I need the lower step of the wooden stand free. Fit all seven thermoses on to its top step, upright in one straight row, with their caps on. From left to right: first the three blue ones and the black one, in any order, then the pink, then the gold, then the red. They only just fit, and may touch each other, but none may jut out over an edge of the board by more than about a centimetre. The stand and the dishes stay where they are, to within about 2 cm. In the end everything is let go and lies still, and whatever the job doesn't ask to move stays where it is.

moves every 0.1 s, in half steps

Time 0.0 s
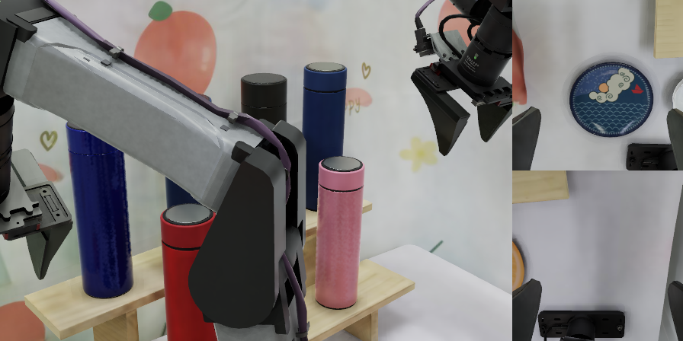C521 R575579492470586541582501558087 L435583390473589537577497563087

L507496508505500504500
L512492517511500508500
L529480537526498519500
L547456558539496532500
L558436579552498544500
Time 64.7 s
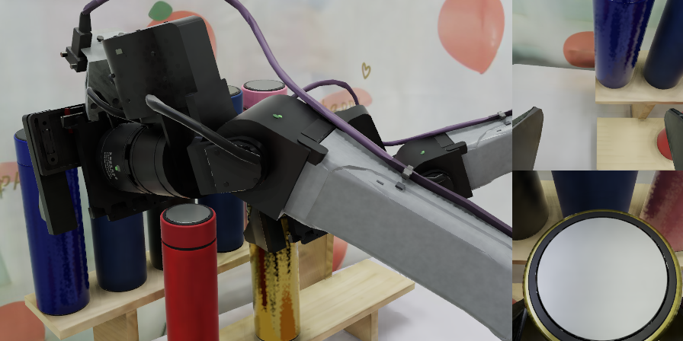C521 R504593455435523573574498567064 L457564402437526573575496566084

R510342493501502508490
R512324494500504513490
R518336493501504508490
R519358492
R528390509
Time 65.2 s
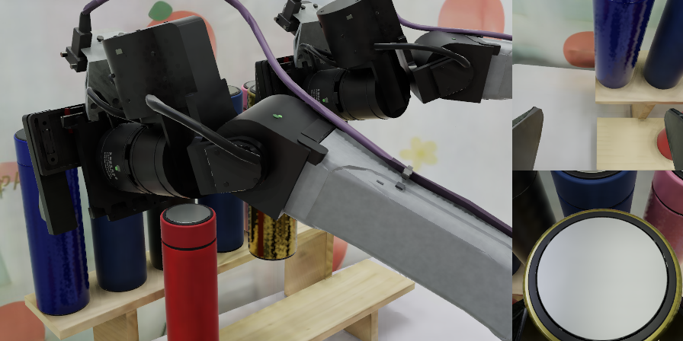C521 R505560454434519572574502567064 L457564402437526573575496566084

R538410526
R567444561
R588466586
R604482601503500502490
R613476596506494509490
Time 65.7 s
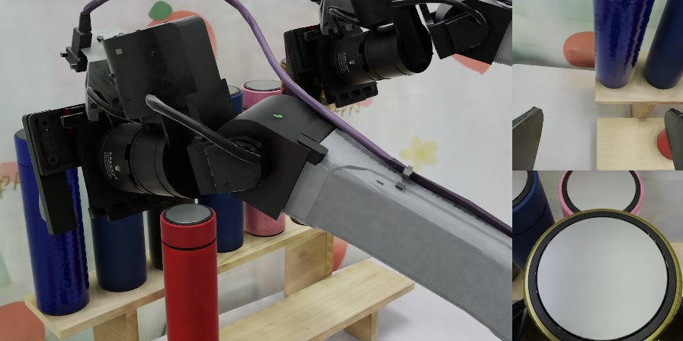C521 R518557470440526575577497563064 L457564402437526573575496566084

R586468588506488515490
R552468584507484520490
R499476574509480522490
R461486565509478522490
R446484545513480522490
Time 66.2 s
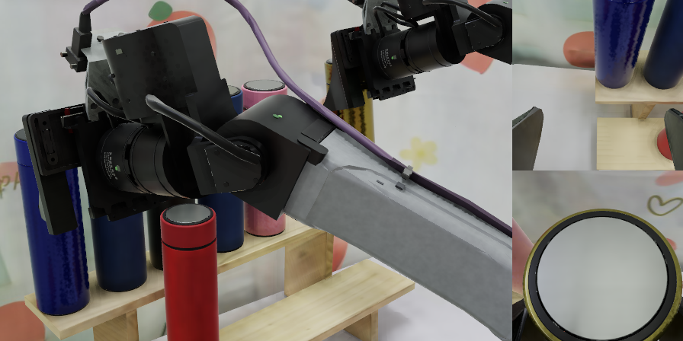C521 R531562489440531574577499563064 L457564402437526573575496566084

R441482535516486522490
R449480524517492520490
R459470524520500520490
R470458520520502523490
R476450515519502522490
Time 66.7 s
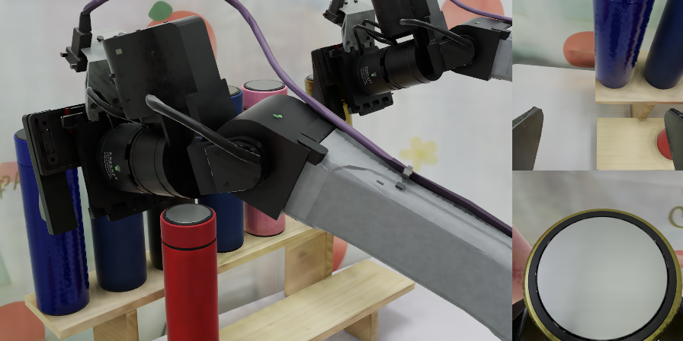C521 R525568492436531571574499567064 L457564402437526573575496566084

R484446515519504522490
R486446515517504520490
R488448513517504520490
R488450513516504519490
R489454512514504518490
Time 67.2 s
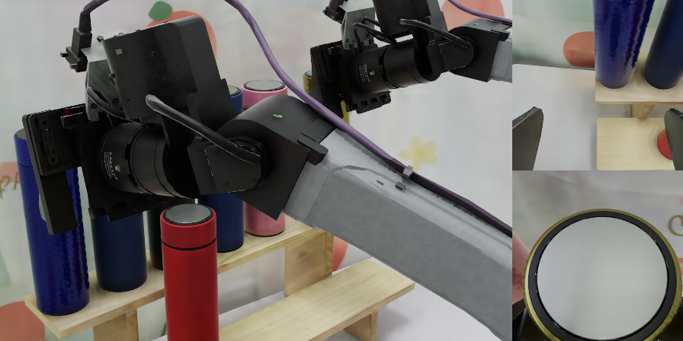C521 R525566493436527572574499567064 L457564402437526573575496566084

R490458510512504517490
R492464507511502516490
R493472502509502512490
R496478499506500509490
R500482497504500505490
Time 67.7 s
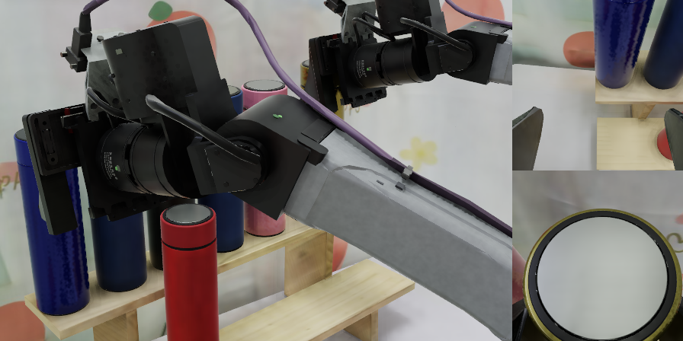C521 R523563494436521574575500566064 L457564402437526573575496566084

R501486498
R504490498
R504492498
R504492498
R504492498
R504492498
R504492498
R504492498
R502494497
R501496498
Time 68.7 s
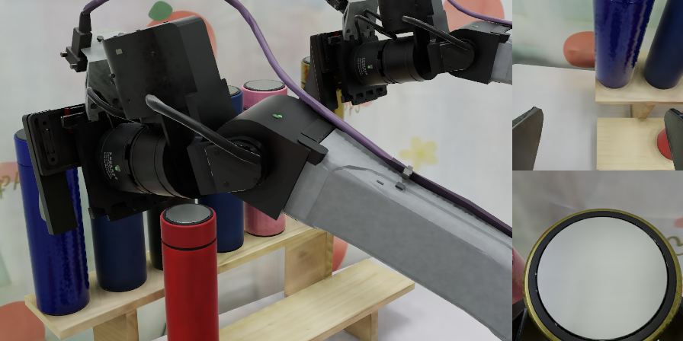C521 R523562494436519574575500566064 L457564402437526573575496566084

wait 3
R494504501
R488510503
R475524506
R464534511
R459540514
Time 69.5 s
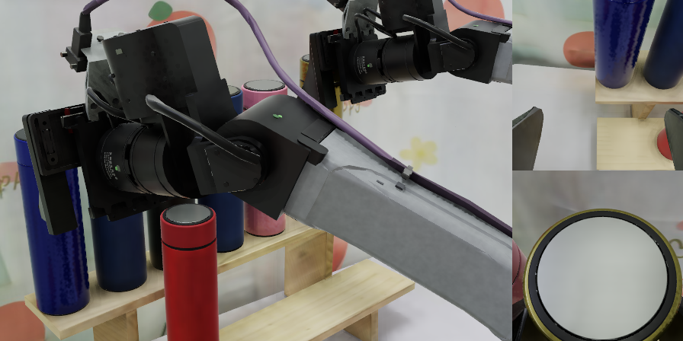C521 R522561493435518574575501566064 L457564402437526573575496566084

R459548521
R463554522
R467556520
R474554518
R476550515
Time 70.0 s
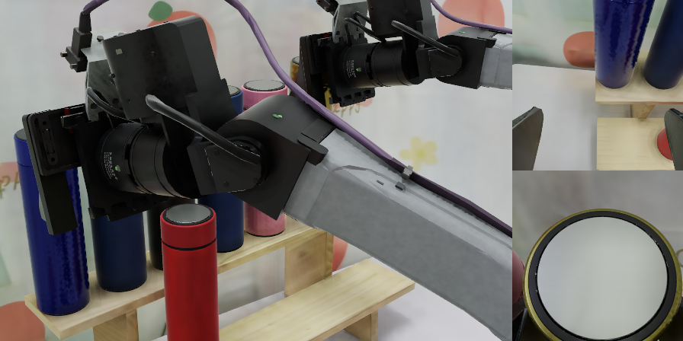C521 R519563495434517574575501566064 L457564402437526573575496566084

R479548514496500495490
R480548513496500495490
R480548513496500495490
R482550511495500494490
R484544511495500494490
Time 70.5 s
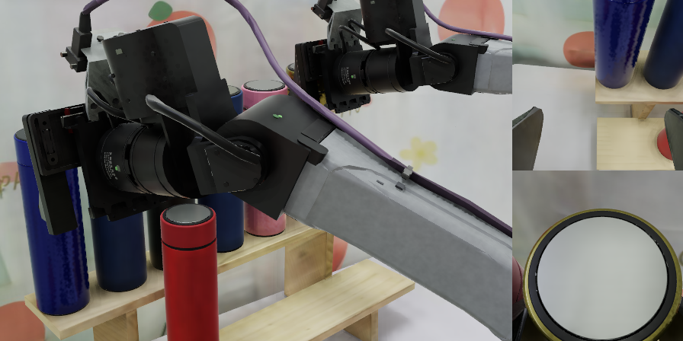C521 R517566496435518574575501566064 L457564402437526573575496566084

R491528506
R498508503
hold
hold
hold
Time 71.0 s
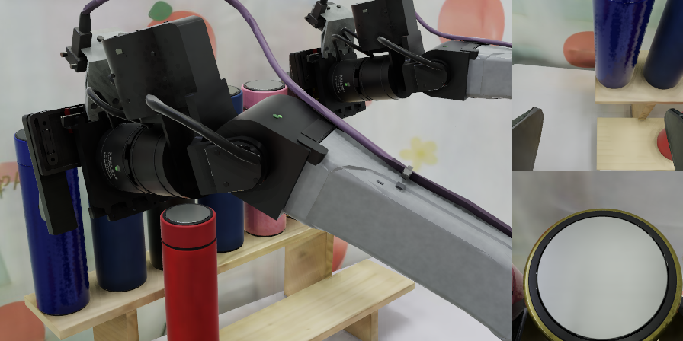C521 R516569497435519574575500566064 L457564402437526573575496566084

hold
R500500497500500500514
R500500497500500500509
R501502498500500500507
R505510496
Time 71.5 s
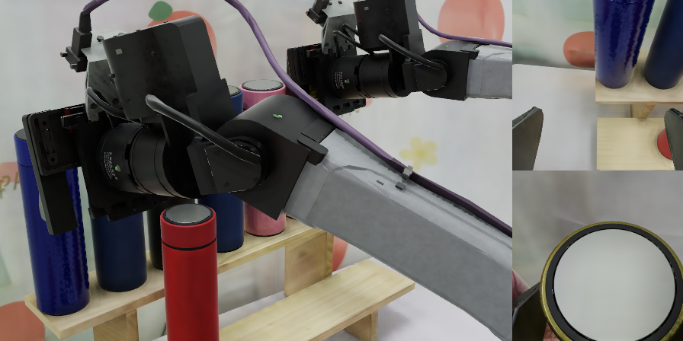C521 R516567497435516574575501566073 L457564402437526573575496566084

R506516495495500494500
R506516495495500494500
R507516498495500494500
R524510478493500492500 L489500502
R543504460492502494500 L478500503
R563494437494502495500 L452498504
R573484423 L430496507
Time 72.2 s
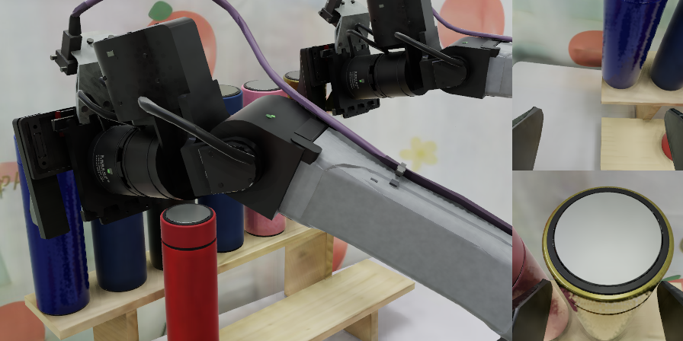C521 R521565491434518573574502567072 L453565401436528571573495568084

R563486400 L430492513
R550498385494504495500 L445482516502508507500
R505518374493506492500 L476470515504510511500
R474534378496510489500 L496460512504510515500
R452548381497514488500 L502460511504510515500
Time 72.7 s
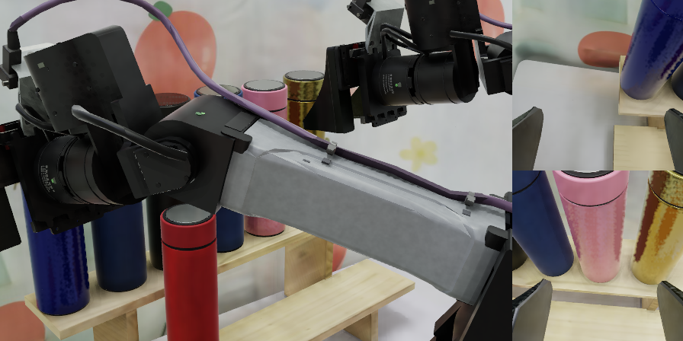C521 R522562462428517568569504572072 L444567402436531570572493569084

R443550387498518489500 L503468510503508512500
R442552394499520494500 L503474510503508510500
R447546397503522500500 L503474510503508510500
R450556407505524506506 L501478508504508508500
R445566411506524512506 L501486506501506506500
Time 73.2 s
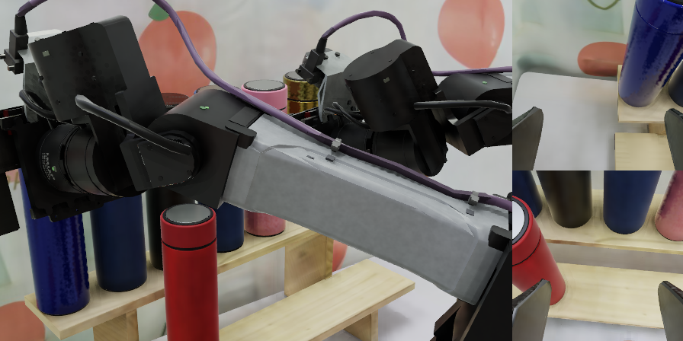C521 R508574436430520568570500572075 L444564403437527573575496566084

R439580419506524515509 L500496503
R433590422506522519505
R441586435507520518507 L497504500
R450578447507518518500 L497506498
R458552473503514512500 L498504499
